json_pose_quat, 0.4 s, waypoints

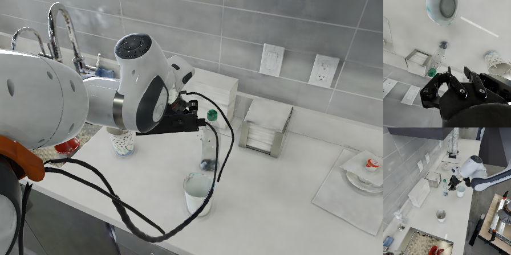R 561 225 390, 46 13 -88, -58 80 -18, 46. Camera 91 -242 950, 56 50 -66, 67 -74 0
{"arm": {"position": [0.561, 0.225, 0.390], "rotation": [0.244, -0.318, 0.916, -0.015], "gripper": 0.046}}

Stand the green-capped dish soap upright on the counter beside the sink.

{"arm": {"position": [0.582, 0.183, 0.401], "rotation": [0.304, -0.220, 0.926, 0.031], "gripper": 0.073}}
